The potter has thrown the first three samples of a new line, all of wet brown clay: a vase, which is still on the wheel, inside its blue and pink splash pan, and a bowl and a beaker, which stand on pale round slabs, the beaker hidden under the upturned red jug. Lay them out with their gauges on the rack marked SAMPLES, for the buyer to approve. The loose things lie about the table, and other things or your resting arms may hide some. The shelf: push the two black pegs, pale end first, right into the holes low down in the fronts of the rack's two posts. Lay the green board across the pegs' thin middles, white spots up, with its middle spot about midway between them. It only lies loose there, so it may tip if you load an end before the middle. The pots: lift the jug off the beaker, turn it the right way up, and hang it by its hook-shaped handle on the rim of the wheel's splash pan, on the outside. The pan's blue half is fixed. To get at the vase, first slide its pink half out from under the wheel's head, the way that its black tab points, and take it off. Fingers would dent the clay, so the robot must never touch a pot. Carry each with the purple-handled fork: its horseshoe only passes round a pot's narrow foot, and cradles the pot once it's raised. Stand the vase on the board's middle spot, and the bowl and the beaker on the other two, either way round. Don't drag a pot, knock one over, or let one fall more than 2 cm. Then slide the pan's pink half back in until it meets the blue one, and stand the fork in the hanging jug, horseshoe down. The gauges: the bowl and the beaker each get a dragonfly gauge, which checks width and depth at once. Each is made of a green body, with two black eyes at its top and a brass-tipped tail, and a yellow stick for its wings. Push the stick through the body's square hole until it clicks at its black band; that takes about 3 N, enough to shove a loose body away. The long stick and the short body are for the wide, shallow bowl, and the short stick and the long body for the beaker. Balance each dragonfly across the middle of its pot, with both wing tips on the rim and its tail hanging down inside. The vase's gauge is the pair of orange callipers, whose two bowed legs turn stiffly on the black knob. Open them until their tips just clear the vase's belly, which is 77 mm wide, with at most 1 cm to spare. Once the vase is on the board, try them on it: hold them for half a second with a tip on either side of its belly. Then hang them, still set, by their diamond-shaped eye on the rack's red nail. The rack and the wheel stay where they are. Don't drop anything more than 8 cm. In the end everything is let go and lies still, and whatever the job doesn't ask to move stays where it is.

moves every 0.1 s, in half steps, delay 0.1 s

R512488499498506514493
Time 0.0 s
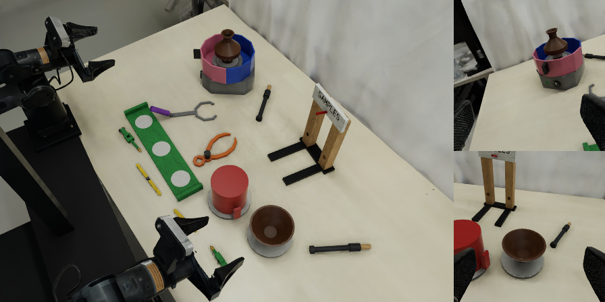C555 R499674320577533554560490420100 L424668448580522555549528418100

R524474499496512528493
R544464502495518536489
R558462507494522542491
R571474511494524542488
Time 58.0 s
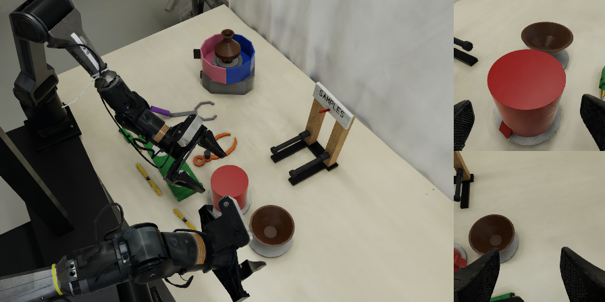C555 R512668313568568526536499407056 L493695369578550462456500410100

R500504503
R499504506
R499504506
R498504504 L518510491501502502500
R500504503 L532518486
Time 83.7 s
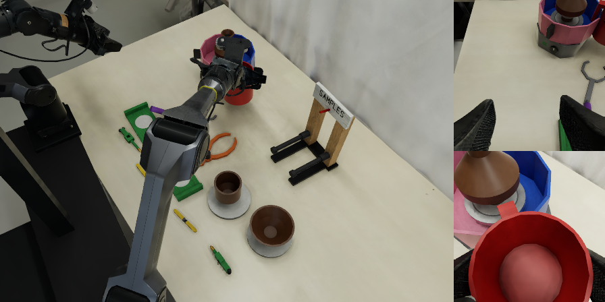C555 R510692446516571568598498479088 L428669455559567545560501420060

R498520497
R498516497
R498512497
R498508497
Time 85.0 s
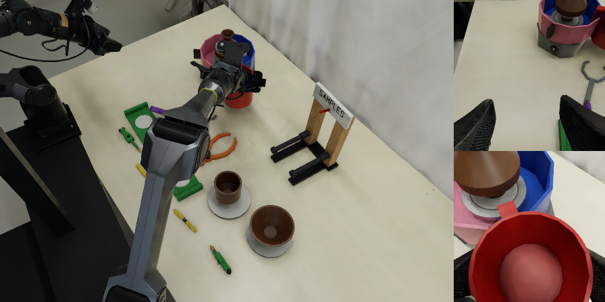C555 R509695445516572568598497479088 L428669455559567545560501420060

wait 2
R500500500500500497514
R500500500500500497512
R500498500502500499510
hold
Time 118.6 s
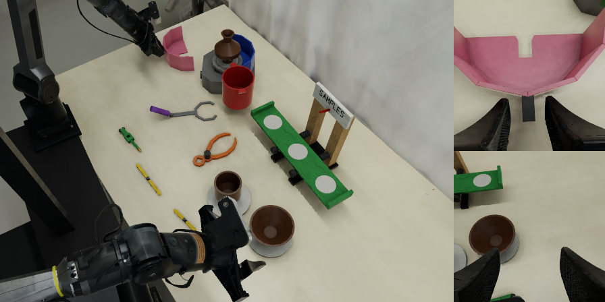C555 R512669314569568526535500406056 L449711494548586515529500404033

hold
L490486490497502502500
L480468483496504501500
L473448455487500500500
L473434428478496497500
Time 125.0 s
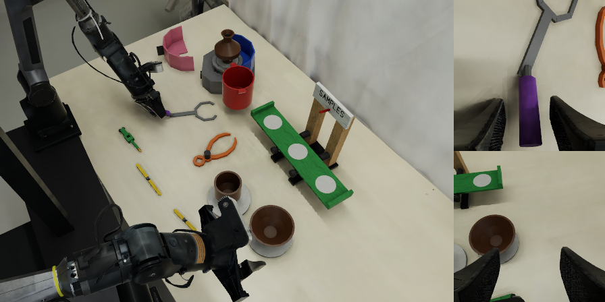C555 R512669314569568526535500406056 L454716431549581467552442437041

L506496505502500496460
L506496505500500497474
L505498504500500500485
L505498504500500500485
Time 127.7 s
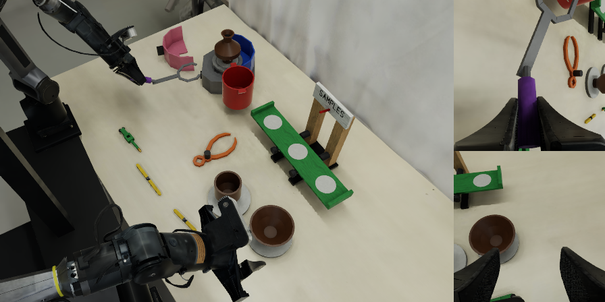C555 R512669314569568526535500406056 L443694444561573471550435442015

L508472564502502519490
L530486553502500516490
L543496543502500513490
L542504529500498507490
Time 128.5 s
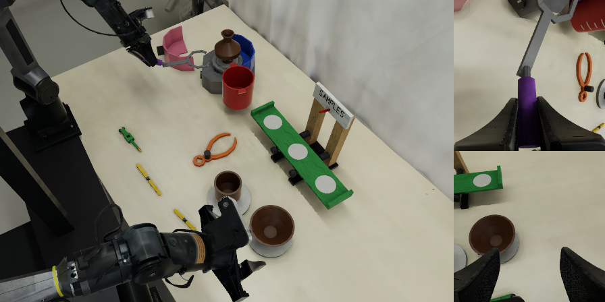C555 R512669314569568526535500406056 L451692457551581472557444440015

L524504509
L522504509
L522502509
L523502510
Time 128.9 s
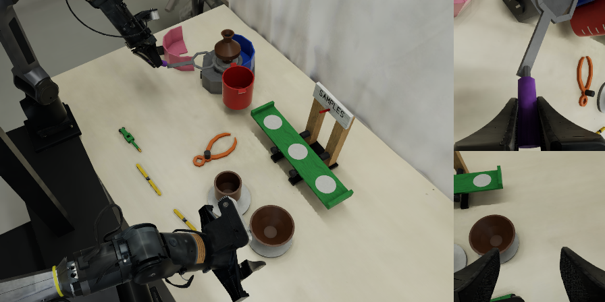C555 R512669314569568526535500406056 L454693458551581472557444440015

L520502510
L514500509
L510498507
L508496507
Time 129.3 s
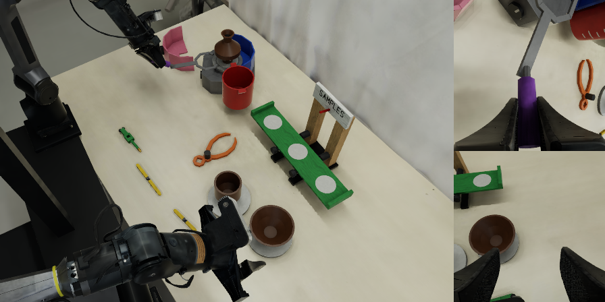C555 R512669314569568526535500406056 L456694458551581472557444440015

L506496505
L505496506
L505496506
L505496506
L505496506
L505496506
L505496506
L504498505
hold
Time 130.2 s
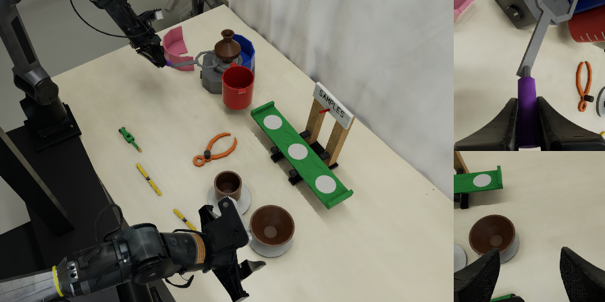C555 R512669314569568526535500406056 L456693459552581472557443441015

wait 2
L508504504498500501490
L516508508496500501490
L522510509
L525510506
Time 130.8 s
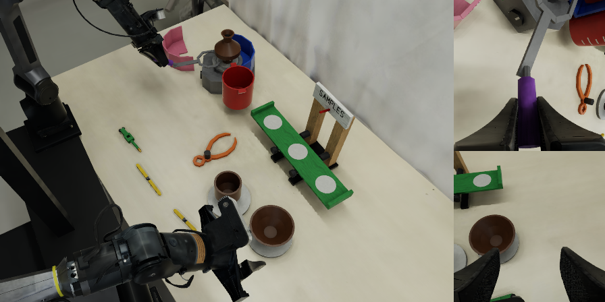C555 R512669314569568526535500406056 L458694460552581472558443442015

L530506503
L532502506
L532500506
L532500506
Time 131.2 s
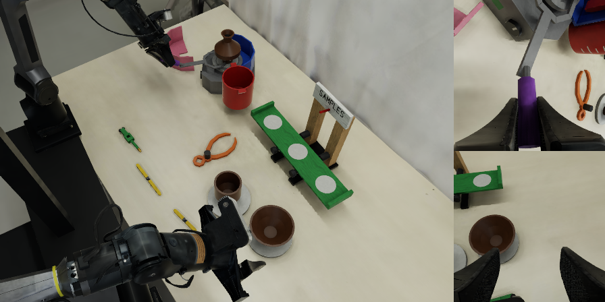C555 R512669314569568526535500406056 L462696461552581471558442442015

L531500504502502499490
L528500504
L522500503
L520498503
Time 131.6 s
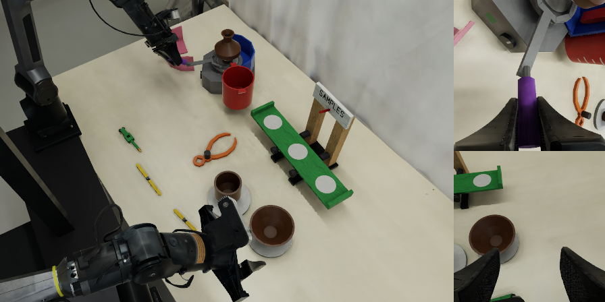C555 R512669314569568526535500406056 L467696463552581471557442441015

L518494501
L516496501
L509490498
L503488498
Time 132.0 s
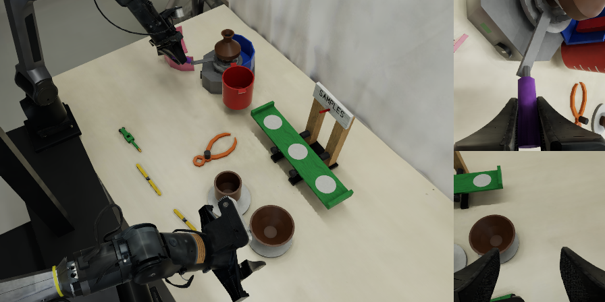C555 R512669314569568526535500406056 L470695463552580472557442442015

L500490497
L498492494
L497494492
L498496491
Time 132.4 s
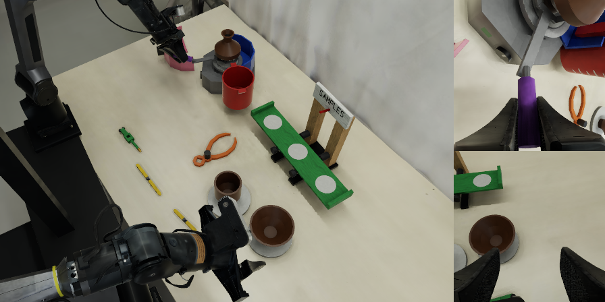C555 R512669314569568526535500406056 L471694464553580472558442443015

L498494491
L497494492
L497496492
L497496492
L497496492
L497494492
L497496492
L498496494
L498494494
L498494494
L498494494
L498496494
L498494494
L499496496
L499494496
L499494496
L500496497
L499494498
L499492496
L499492496
L500492497
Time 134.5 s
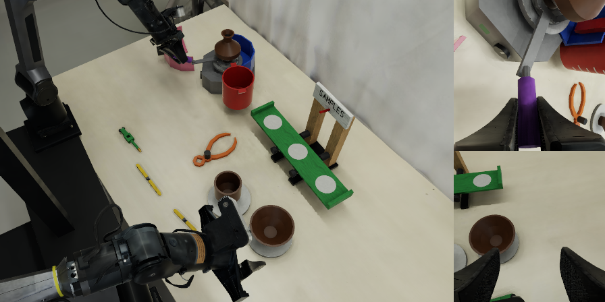C555 R512669314569568526535500406056 L471694463552581471558442442015

L500492497
L499492498
L499492498
L500492497
L499492498
L499492498
L499492498
L499492498
L499492498
L499494498
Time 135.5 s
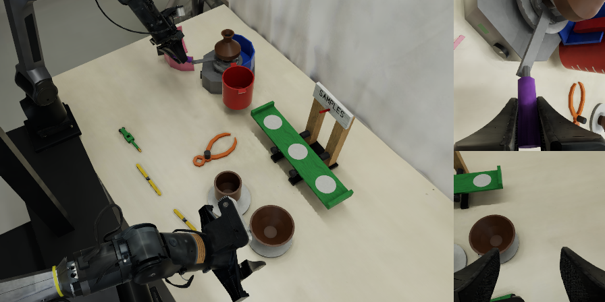C555 R512669314569568526535500406056 L471694463552581471557442442015

hold
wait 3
L504492502
L505484504
L505480504
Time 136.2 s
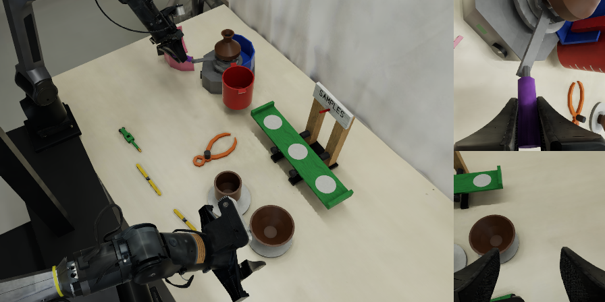C555 R512669314569568526535500406056 L471693463552581471557442441015

L501478502
L501472502
L502460503
L497444502
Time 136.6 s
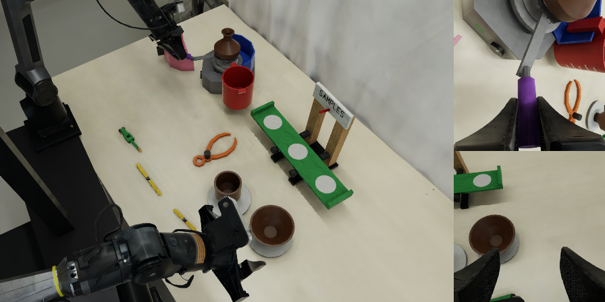C555 R512669314569568526535500406056 L470690463550581470558443442015

L490432500
L465448484
L445468471
L443486471
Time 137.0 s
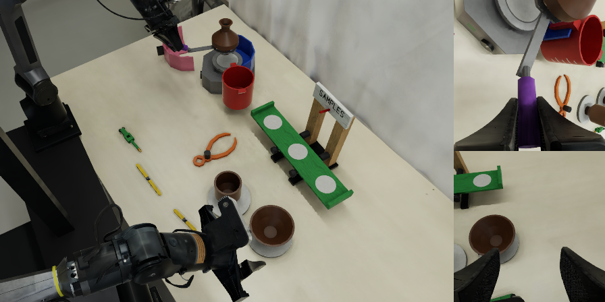C555 R512669314569568526535500406056 L468681461551581471557443441015

L435498467
L431500465
L437500470
L436502466
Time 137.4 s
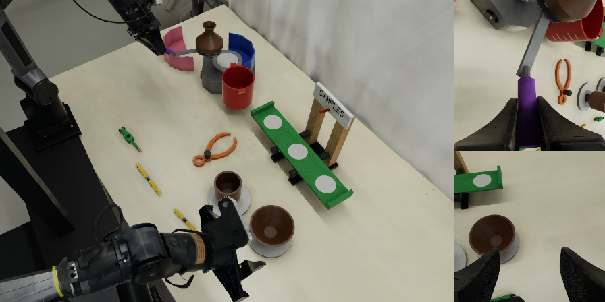C555 R512669314569568526535500406056 L457679455551581471557443442015

L434506460502504499490
L437508460502506499490
L463512445502514499490
L487514430502520496490
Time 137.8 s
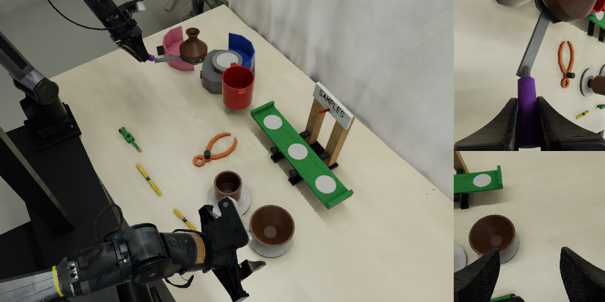C555 R512669314569568526535500406056 L446680448551581470556443440015

L500512437502518496490
L521516441502518496490
L541518444500518497490
L544518449500514497490
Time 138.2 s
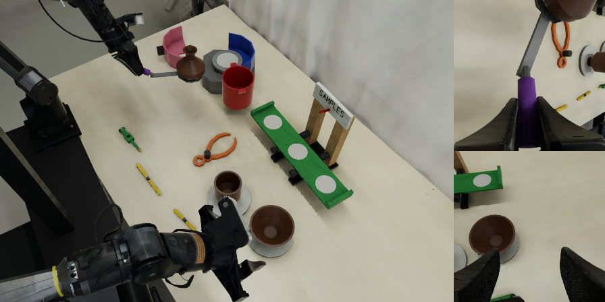C555 R512669314569568526535500406056 L446682437546581464548443433015

L550520450498514497490
L554518449498514497490
L558518441499516498490
L561516438499516498490
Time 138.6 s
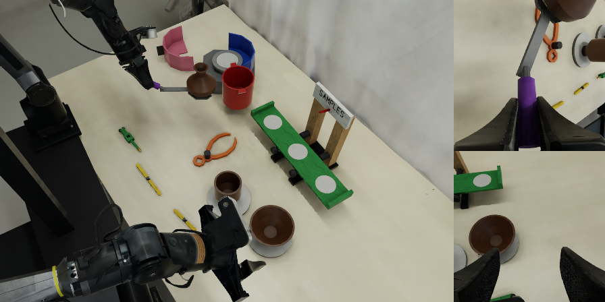C555 R512669314569568526535500406056 L453685427542581459540443428015

L549510458499508498490
L550508457499508498490
L555508451500508497490
L557508449499510496490
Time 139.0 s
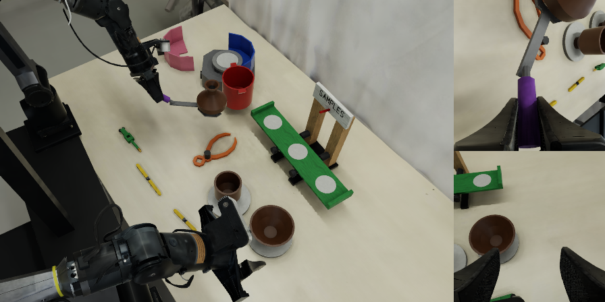C555 R512669314569568526535500406056 L459687417538581455533443425015

L561508448499508498490
L569506448499508498490
L563506454500506497490
L570502460500506497490
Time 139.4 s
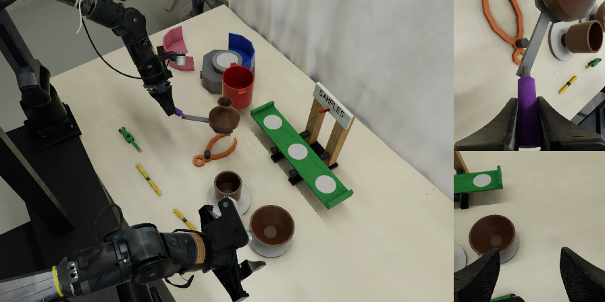C555 R512669314569568526535500406056 L468688408534581452526443423015

L575500460500504497490
L572500466500502497490
L574498472502502499490
L579494475
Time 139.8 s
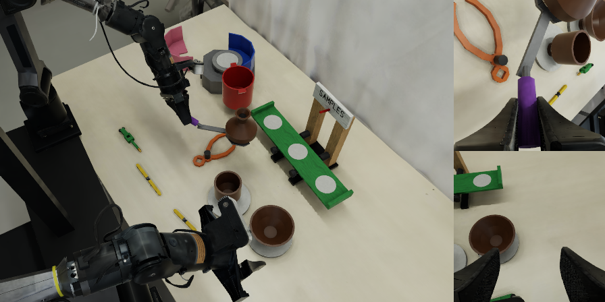C555 R512669314569568526535500406056 L478687400532580450523442422015

L570494480501500502490
L572492483
L576490485
L573492490
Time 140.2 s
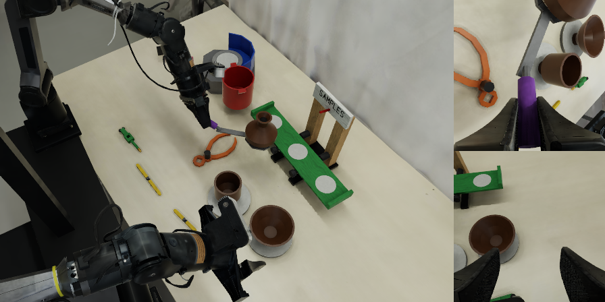C555 R512669314569568526535500406056 L490686397532581450523443421015

L574490492499496498490
L572490493
L570490492
L549494495
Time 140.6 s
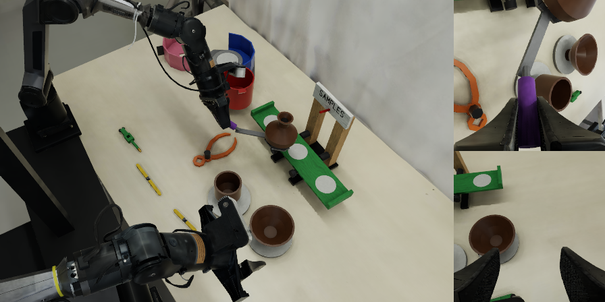C555 R512669314569568526535500406056 L502684396531581450524442422015

L542500499
L540504500502498499490
L541504501
L537504502500496497490
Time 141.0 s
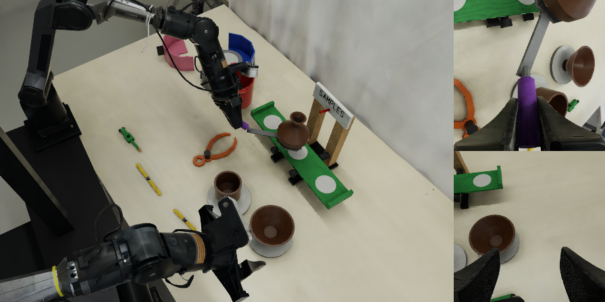C555 R512669314569568526535500406056 L508684395531581451525443422015

L527502502
L518506501
L513512500
L513516500
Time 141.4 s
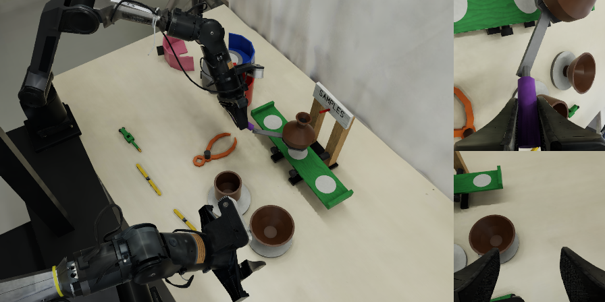C555 R512669314569568526535500406056 L511685396531581451526443422015

L513518500
L513516500
L513512500501498494490
L512508499
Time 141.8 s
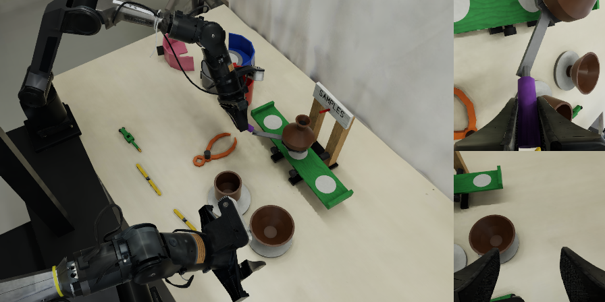C555 R512669314569568526535500406056 L511687396531582451526443422015

L510506500
L510504500
L510504500
L512504499
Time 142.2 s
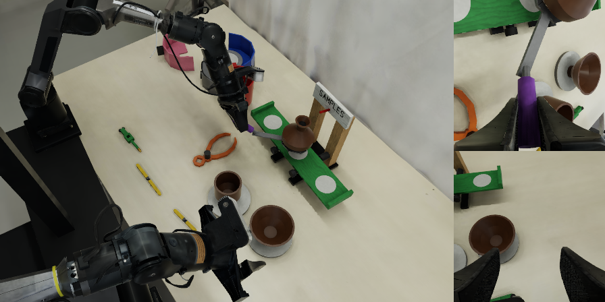C555 R512669314569568526535500406056 L511688396531582451526444422015

L512504499
L510504500
L510504500
L510504500
L512502499
L512502499
L510502500
L507504500
L507504500
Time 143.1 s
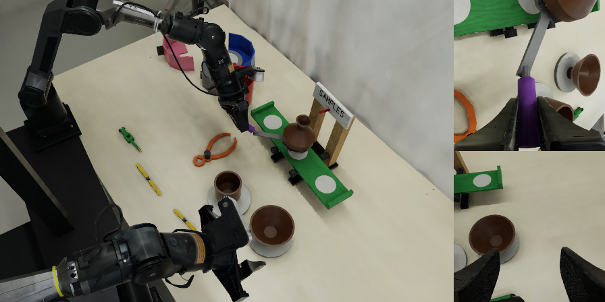C555 R512669314569568526535500406056 L512688396532581452526443422015

L507504500
L507504500
L507502500
L507502500
L504502499
L504502499
L504502499
L504502499
L504502499
L504502499
hold
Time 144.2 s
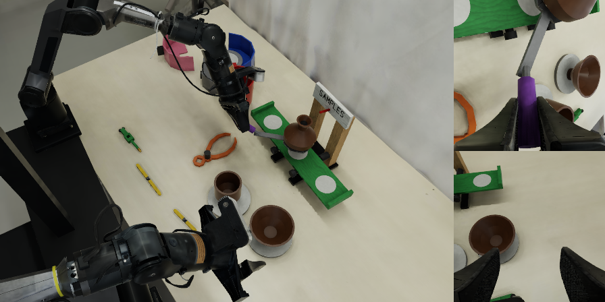C555 R512669314569568526535500406056 L512688396533581452526443422015

hold
hold
hold
L502512506
L504524512499498498490
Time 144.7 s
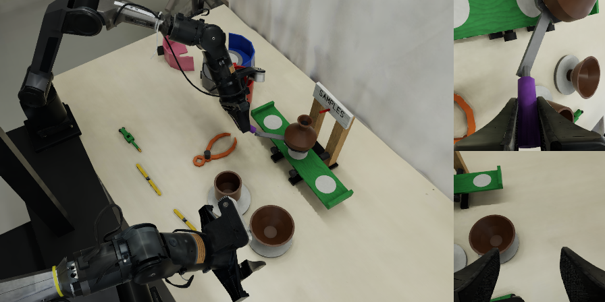C555 R512669314569568526535500406056 L513688396533581452526443422015

L504532512
L504534509
L504522509
L503514508
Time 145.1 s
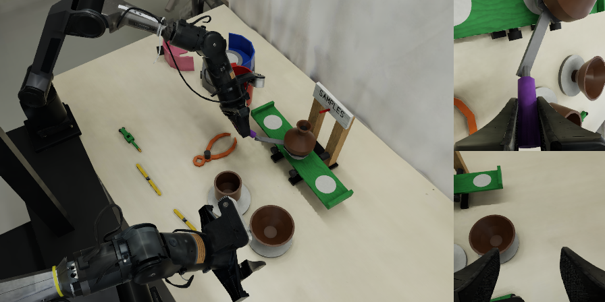C555 R512669314569568526535500406056 L513693395533580451525442422015

L500510507
L502512506
L501514504
L498514501
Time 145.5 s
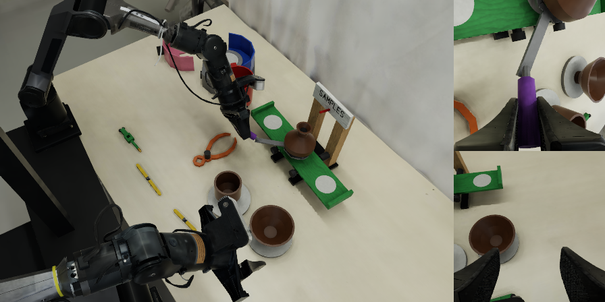C555 R512669314569568526535500406056 L513695395534580451525442422015

L497514500
L497514502
L497510502
L496510501
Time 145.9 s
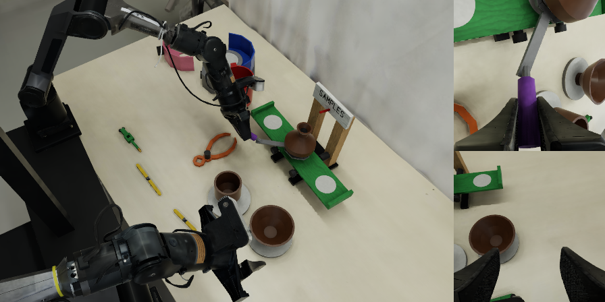C555 R512669314569568526535500406056 L513696395535580451524442422015

L494510502
L495510504
L495508504
L497508502
L497508502
L497508502
L497508502
L495512504501500504490
L494516502
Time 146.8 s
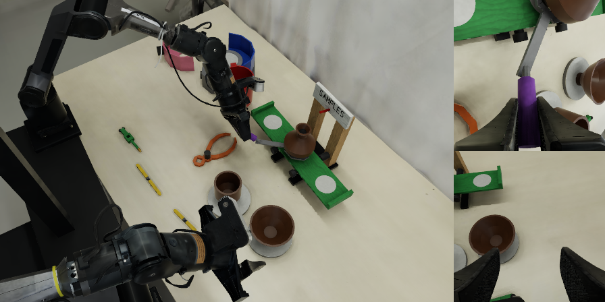C555 R512669314569568526535500406056 L513696395535580451525442422015

L494514502
L494510502
L494508502
L493508500
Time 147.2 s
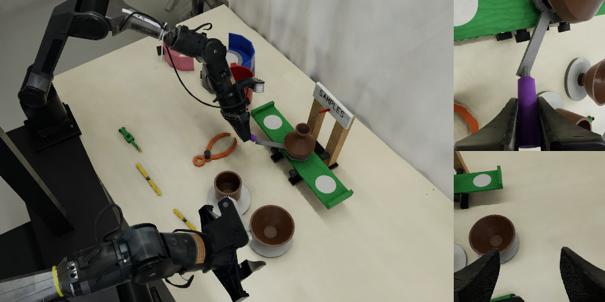C555 R512669314569568526535500406056 L513697396535580452525442422015

L493508500
L494508502
L493508500
L494508502
L496508501
L496506501
L494506499
L494506499
L496506501
L496506501
L494504499
L494504499
L496504501
L496506501
L496506501
L496508498
L498510497
L498508497
L498506497
L498504497
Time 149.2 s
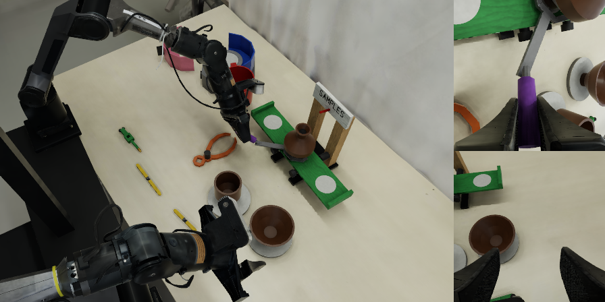C555 R512669314569568526535500406056 L513698396534581452526442422015

L498504497
L498502497
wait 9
L496496505496500498490
L494490512495498496490
L491492514
L490492517500496497490
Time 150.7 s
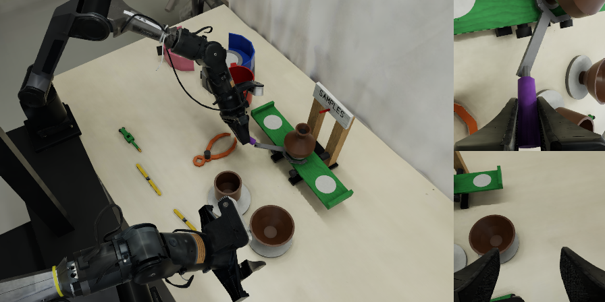C555 R512669314569568526535500406056 L512699395534580450525441423015

L489488518
L486488515
L479490516
L475490517
